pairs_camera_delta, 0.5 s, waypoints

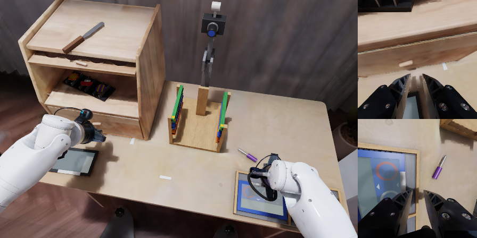R 314 205 831, 7 25 97, 18 -96 23, 25. L -311 51 879, 13 2 99, 94 32 -13, 23. Camera 861, 0 -56 -83

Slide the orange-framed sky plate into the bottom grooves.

R: position x=+0 y=+0 z=+0 grip=-1 | L: position x=-54 y=+17 z=+25 rotation rx=-8.8 ry=-5.5 rz=-51.0 grip=+1
